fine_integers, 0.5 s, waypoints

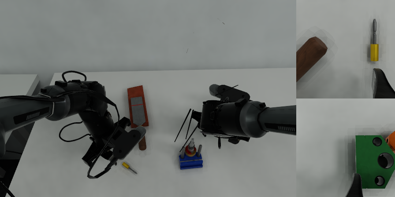R 383 -158 54, 48 -31 -82, -54 -84 0, 58. L 307 131 50, -11 -14 -99, -78 62 0, 22. Camera 25 29 580, 67 2 -74, -2 -100 -5
38291,-15800,5382,27280,-8068,8597,5750,30706,13064,4971,13010,-26854,1131,2176

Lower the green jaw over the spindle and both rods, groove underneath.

40541,-16202,3422,27261,-8128,8640,5813,30706,13056,4979,13025,-26858,1161,2268
